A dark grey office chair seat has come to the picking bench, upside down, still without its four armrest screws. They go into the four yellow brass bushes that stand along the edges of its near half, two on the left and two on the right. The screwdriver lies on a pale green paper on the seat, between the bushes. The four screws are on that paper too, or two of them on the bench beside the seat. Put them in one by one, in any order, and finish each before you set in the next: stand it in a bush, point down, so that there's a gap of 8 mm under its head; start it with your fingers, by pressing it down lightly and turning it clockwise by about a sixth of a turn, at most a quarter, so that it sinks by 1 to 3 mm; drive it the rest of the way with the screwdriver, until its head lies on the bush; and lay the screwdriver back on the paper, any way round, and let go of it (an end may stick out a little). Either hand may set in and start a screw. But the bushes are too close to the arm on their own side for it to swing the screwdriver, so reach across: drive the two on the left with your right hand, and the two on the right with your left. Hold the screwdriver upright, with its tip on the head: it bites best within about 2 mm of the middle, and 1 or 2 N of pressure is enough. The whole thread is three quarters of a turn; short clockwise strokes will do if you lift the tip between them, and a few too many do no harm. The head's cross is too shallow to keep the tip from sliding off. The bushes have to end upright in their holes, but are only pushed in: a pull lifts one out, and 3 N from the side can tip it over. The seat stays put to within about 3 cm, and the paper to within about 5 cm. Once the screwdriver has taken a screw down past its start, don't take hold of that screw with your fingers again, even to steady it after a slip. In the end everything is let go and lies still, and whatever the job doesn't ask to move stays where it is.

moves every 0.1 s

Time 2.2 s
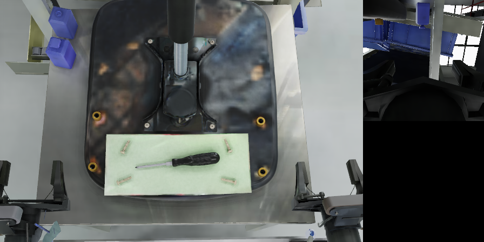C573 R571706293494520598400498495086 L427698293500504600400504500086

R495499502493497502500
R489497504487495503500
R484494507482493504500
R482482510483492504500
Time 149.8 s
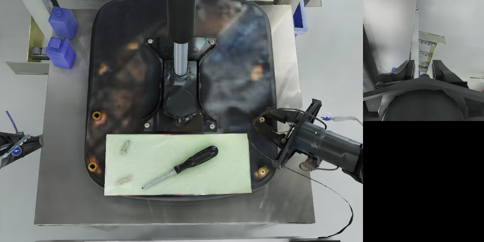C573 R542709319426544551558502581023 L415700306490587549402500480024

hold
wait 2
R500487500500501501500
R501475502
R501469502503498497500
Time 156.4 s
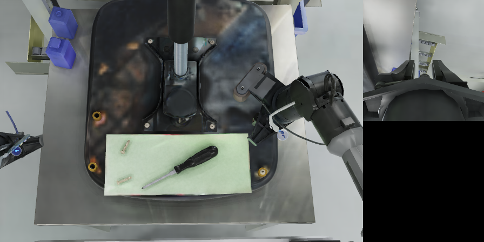C573 R541706317482597515434499425024 L415700306490587549402500480024

R500498500
hold
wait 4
R500505500499500500500
R500508500
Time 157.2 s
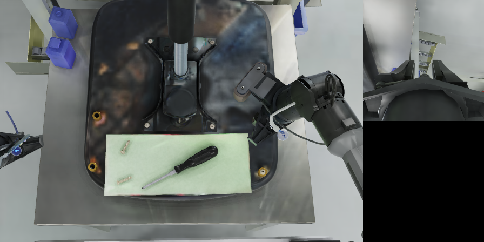C573 R541705318482597516434500425024 L415700306490587549402500480024

R500511500498500499500
R500512499497500499500
R501515497496500499500
R501517497496500499500
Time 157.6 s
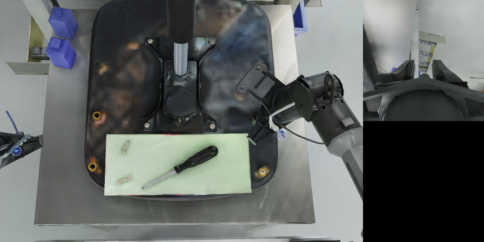C573 R541706318482597516434500425024 L415700306490587549402500480024

R501516497496500499500
R500515498496500499500
R500514498496500499500
R500513497496500499495
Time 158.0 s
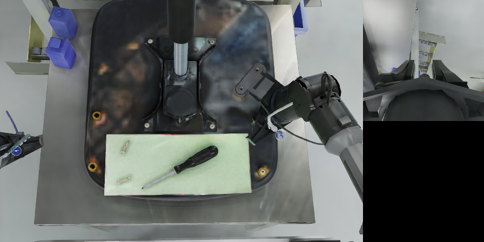C573 R541708318482597515434500425023 L415700306490587549402500480024

R501511497496500499495
R501510497497500499494
R501509497497500499494
R500509496497500499494
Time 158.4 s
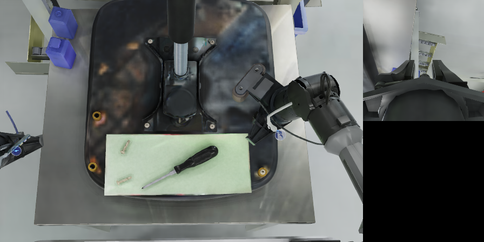C573 R541709318482597515434499425014 L415700306490587549402500480024

R500509496497500499494
R500507497497500499495
R501505499498500500495
R501502499499500500495
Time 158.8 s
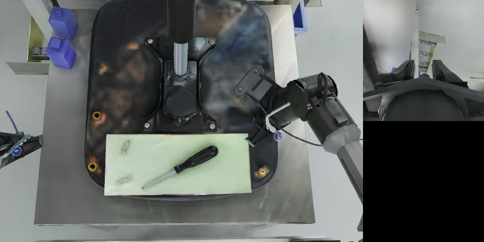C573 R541710318483598513434499425008 L415700306490587549402500480024

R501502499499500500495
R500502499499500500495
R501502499499500500495
R501501499499500500507
hold
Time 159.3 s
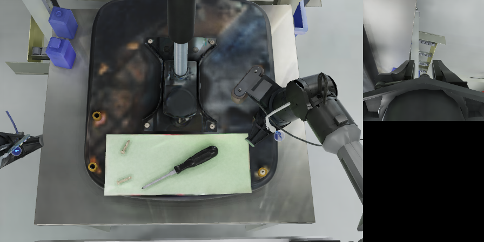C573 R541710318483598513434499425008 L415700306490587549402500480024

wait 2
R500502499
R500503499
R500503499500507500500
R500503499500515500500
R500503499499521500500
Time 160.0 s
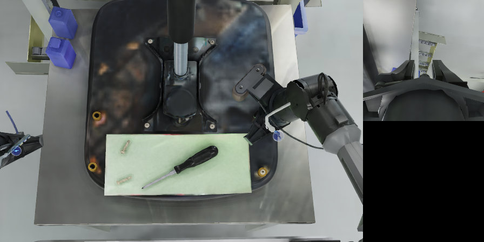C573 R541710318483598514428497431008 L415700306490587549402500480024

R501503500500523499500
R501503500500523499500
R501503499501524499500
R501503499501524499500
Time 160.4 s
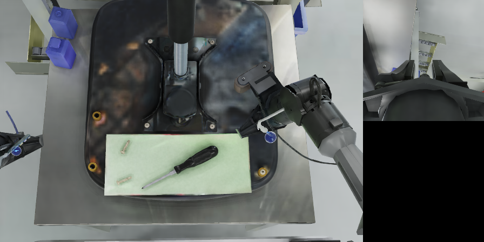C573 R541710318488598517412498452008 L415700306490587549402500480024

R501503499501524499500
R501503499500523499500
R501503499500523499500
R501503499500523499500
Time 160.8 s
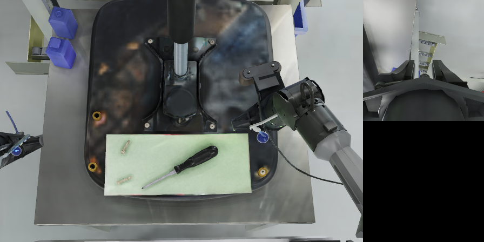C573 R541710318493598520403498477008 L415700306490587549402500480024

R501503500500523499500
R501503499500523499500
R501503499500523499500
R501503500500523498500
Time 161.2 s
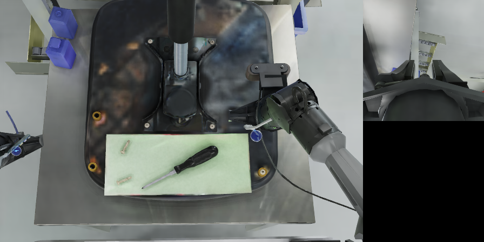C573 R541711318498598521400497502008 L415700306490587549402500480024

R501503500499523498500
R501502500499516498500
R501502500500509498500
R501502500500502498500
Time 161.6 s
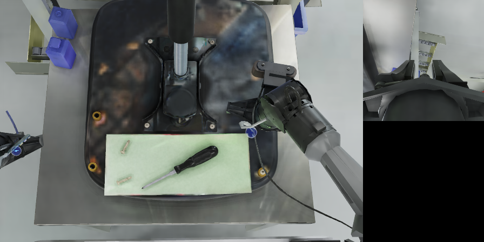C573 R541711318502598521402497520008 L415700306490587549402500480024

R501502500
R501502500
R501502499
R501502499
R501502499
R501502499500499498517
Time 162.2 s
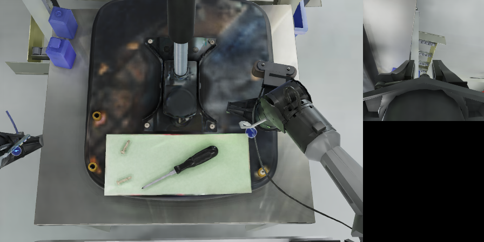C573 R541711318502598520402498520011 L415700306490587549402500480024

R501502500500499498517
R500501500500499498510
R500496502
R501495502
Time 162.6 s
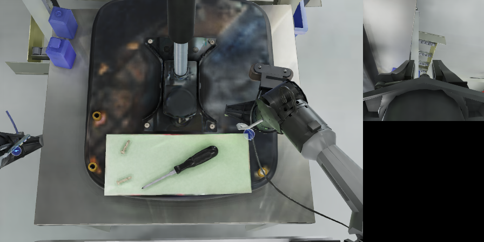C573 R541713317503598518402500519023 L415700306490587549402500480024

R501495502
R502484502503500500500 L507497500499504501500
R503473501503500501500 L515493501497508502500
R515468497506498501500 L526493501496513502500
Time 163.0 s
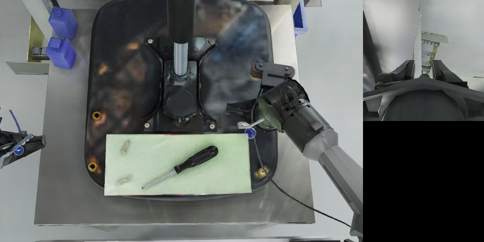C573 R541709317503598520402500519023 L418699306492587549401499485024

R527469492508496502500 L532495500494516502500
R528477492507496501500 L527499499495514501500
R532487490507496500500 L527500498495513501513
R535493488507496500500 L529501498495514501513
